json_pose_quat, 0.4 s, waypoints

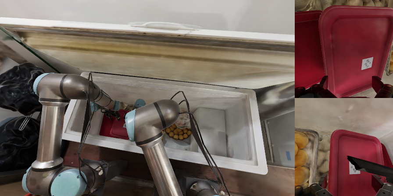R 384 219 301, -31 36 -88, 12 93 34, 87. L 391 358 281, -51 -34 -79, -6 -90 43, 88. Camera 182 -47 1456, 36 12 -92, 15 -99 -7
{"right": {"position": [0.384, 0.219, 0.301], "rotation": [0.168, -0.032, -0.968, -0.181], "gripper": 0.087}, "left": {"position": [0.391, 0.358, 0.281], "rotation": [0.206, 0.942, -0.086, -0.251], "gripper": 0.088}}

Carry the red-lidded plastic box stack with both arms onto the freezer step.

{"right": {"position": [0.381, 0.230, 0.288], "rotation": [0.169, -0.032, -0.968, -0.182], "gripper": 0.088}, "left": {"position": [0.388, 0.368, 0.273], "rotation": [0.232, 0.934, -0.093, -0.254]}}
